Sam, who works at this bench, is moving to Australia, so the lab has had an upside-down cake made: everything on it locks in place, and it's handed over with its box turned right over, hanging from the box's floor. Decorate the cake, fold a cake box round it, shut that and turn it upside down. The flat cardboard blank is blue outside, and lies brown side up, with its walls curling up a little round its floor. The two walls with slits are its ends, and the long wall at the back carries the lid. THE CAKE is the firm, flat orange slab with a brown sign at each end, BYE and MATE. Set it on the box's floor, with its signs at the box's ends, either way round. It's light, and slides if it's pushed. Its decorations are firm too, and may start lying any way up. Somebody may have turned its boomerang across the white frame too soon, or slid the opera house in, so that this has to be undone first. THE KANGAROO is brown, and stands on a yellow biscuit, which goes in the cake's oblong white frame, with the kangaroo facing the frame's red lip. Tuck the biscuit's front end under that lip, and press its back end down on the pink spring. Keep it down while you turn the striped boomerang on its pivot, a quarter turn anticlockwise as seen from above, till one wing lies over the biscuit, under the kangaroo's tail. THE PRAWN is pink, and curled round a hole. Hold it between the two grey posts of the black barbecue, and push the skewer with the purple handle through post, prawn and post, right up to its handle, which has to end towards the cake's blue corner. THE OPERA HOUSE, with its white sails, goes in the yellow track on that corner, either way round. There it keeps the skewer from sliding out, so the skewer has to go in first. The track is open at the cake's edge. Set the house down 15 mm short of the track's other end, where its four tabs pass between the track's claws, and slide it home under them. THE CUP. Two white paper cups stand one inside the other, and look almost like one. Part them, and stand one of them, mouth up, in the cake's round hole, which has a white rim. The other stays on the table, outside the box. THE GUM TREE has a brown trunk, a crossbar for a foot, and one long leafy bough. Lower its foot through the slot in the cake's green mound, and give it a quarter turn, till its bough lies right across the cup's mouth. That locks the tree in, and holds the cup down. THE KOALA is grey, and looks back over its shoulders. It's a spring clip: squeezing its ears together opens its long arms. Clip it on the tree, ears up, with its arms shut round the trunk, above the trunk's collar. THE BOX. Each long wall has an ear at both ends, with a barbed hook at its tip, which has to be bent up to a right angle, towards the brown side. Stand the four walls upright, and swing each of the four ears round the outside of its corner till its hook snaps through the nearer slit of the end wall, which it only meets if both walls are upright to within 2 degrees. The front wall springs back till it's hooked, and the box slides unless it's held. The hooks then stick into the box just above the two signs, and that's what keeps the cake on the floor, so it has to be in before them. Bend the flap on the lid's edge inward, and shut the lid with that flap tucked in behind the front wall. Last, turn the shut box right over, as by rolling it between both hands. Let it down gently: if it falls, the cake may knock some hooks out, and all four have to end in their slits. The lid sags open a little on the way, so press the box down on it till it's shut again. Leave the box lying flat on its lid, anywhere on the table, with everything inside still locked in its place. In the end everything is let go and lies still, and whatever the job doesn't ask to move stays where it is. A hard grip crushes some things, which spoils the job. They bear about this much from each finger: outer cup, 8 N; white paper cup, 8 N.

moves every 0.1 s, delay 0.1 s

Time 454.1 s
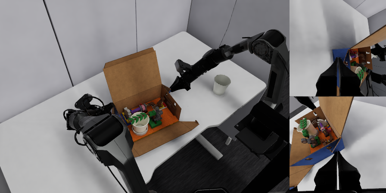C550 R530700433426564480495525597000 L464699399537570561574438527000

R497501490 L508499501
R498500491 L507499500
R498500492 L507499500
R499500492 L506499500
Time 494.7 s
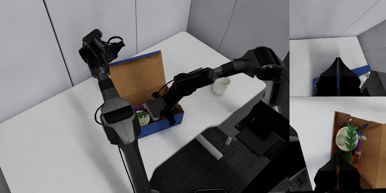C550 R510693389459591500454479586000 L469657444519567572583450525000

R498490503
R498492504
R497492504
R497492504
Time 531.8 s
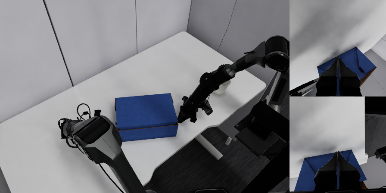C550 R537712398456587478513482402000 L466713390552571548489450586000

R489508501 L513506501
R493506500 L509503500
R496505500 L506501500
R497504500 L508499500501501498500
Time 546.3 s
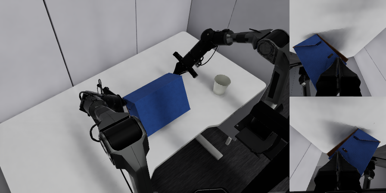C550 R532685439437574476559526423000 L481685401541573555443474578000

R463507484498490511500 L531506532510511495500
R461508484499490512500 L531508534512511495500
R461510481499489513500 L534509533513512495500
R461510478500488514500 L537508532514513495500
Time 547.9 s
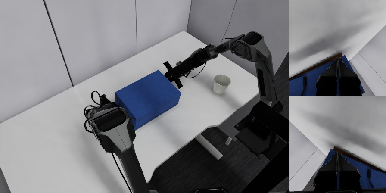C550 R520711455427568496552551431000 L470712417525567569449448569000

R475496448493485506500 L562494512505516492500
R476496448493485505500 L562494511504516491500
R477498447493485504500 L562496510503515491500
R477499447493485504500 L562498509502515491500
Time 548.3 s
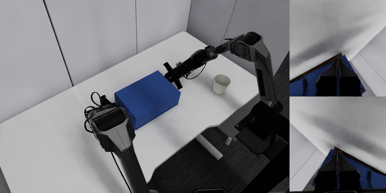C550 R520712455427568496551552431000 L469713417525567570450447568000

R477499447493485504500 L562497509502516491500
R477498447492485504500 L562496509502516491500
R477498447492484504500 L562496509502516491500
R477498447492484504500 L562496510503516491500
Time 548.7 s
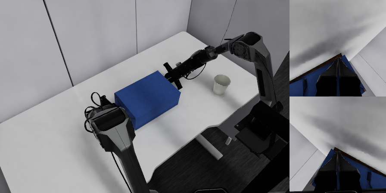C550 R520712455427568497551552432000 L469713417525567570449448568000

R477497447492485504500 L562496509503516491500
R477497447492485504500 L562495509503516492500
R477497447492485504500 L562495510503516492500
R477497447492485504500 L562495510503516491500
R477497447492485504500 L562495509502516491500
R478497447492485504500 L562495510503516491500
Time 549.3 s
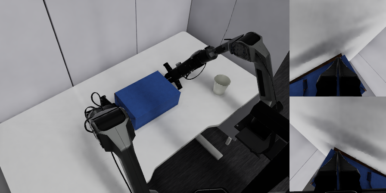C550 R520712455427568497551552432000 L469713417525567570449448569000

R477497447492485504500 L562495510503515491500
R477497447492484504500 L562495509503516491500
R477497447492484504500 L562495509503516491500
R477497447492485505500 L562495510503516491500
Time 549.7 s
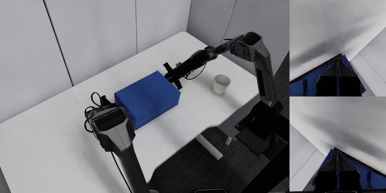C550 R520712455427568497551552432000 L469713417525567570449448568000

R477499447492485504500 L562497510503516491500
R477501447492484504500 L562499510503516491500
R477502447492484504500 L562500510503516491500
R477502447492484505500 L562501510503516491500
R477500448493484505500 L562498510503516491500
R477498448493485505500 L562496510503516491500
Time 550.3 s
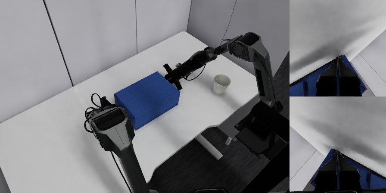C550 R520714455427568496552551432000 L469715417525567569449448569000

R477497448492485505500 L562495510503516491500
R477497448492485505500 L562495510503516491500
R477497448492485505500 L562495510503516491500
R477497447492485505500 L562495510503516491500
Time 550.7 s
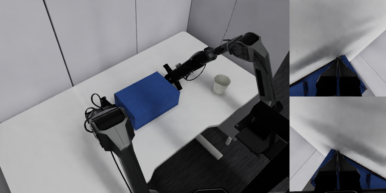C550 R520714455427568496552552432000 L469715417525567569449448569000

R477497448492485505500 L562495510503516491500
R477497448492485505500 L562495510503516491500
R481497454493487504500 L555495508503514492500
R485497461493488504500 L548496506503513493500
R489498468494490503500 L541496504502512494500
R493498474495491503500 L535497502502510494500
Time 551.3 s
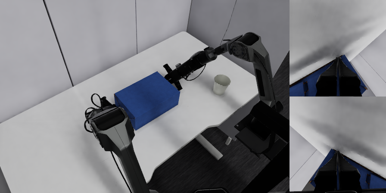C550 R520714455427568496552552432000 L469715417525567569450448569000

R496498480496493502500 L528497501502508494500
R499498487497494502500 L521497499501507496500
R502498494499496501500 L514498498501505497500
R505499501500498500500 L506498497500503498500
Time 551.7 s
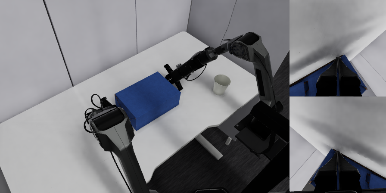C550 R521714454427568494552551432000 L470715416527567569450448569000

R509496508501500500500 L498498496500501499500
R513492514501501500500 L491499496500499500500
R521482514501501500540 L485494493
R526473513501501500540 L481489490500498501500
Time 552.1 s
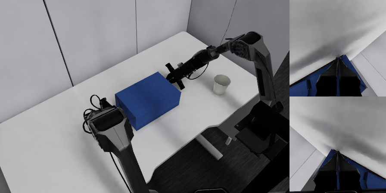C550 R524712457427568494553551432011 L469715414528567569450449570000

R521476509500501500539 L485489492
R525472503500500500519 L487480486500499500540
R532467498499500499506 L488473479500500500540
R539460497 L490464471500500500540
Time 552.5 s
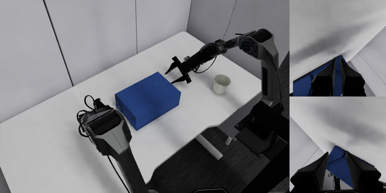C550 R533703459426568495553552433050 L464709410527567569451448570029

R541457497 L490461466500499500520
R528472498 L494469472499499499507
R514486498 L497478480
R505497499 L498486486
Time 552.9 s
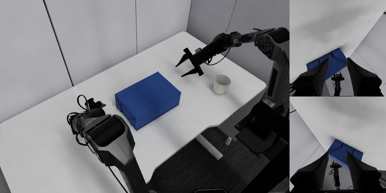C550 R543692458427568494553552433050 L461699401526567570450448569049

L499489490
L499491492
R501498501 L499492493
L499492494
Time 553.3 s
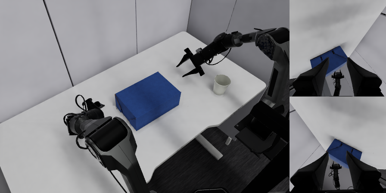C550 R543692458427568494553551433050 L460695397526567569450448570050

L499492495
L499493495
L499495496
L499497498
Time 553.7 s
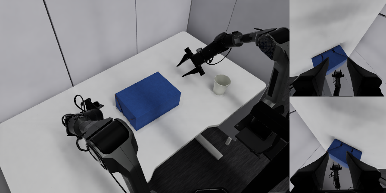C550 R543692458427568494553551432050 L460693396527567569450448570050

hold
hold
hold
hold
hold
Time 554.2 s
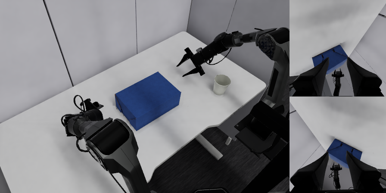C550 R543692458427568494553551432050 L460693395527567569450449570050

hold
hold
hold
hold
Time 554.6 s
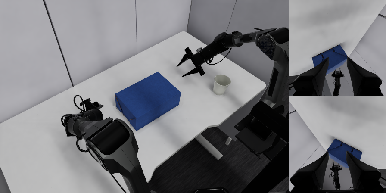C550 R543692458427568494553551432050 L460693395527567569449449569050

hold
hold
hold
hold
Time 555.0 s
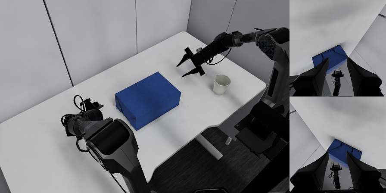C550 R543692458427568494553551432050 L460693395527567569449449569050

done
